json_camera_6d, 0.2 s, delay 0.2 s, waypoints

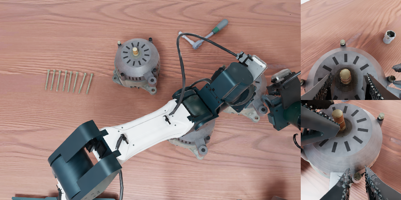R 303 -9 805, -33 -38 86, 87 -47 12, 18. L 241 -53 800, 63 -34 70, 68 67 -30, 29. Camera 921, -7 -35 -93
{"right": {"position": [0.303, -0.009, 0.805], "rotation": [-0.359, -0.794, -0.490, 0.873, -0.471, 0.124], "gripper": 0.018}, "left": {"position": [0.241, -0.053, 0.800], "rotation": [0.366, -0.666, -0.651, 0.685, 0.666, -0.296], "gripper": 0.029}}

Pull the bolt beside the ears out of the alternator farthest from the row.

{"right": {"position": [0.303, -0.006, 0.813], "rotation": [-0.361, -0.795, -0.487, 0.871, -0.474, 0.128], "gripper": 0.018}, "left": {"position": [0.248, -0.055, 0.816], "rotation": [0.372, -0.676, -0.636, 0.691, 0.659, -0.297], "gripper": 0.030}}
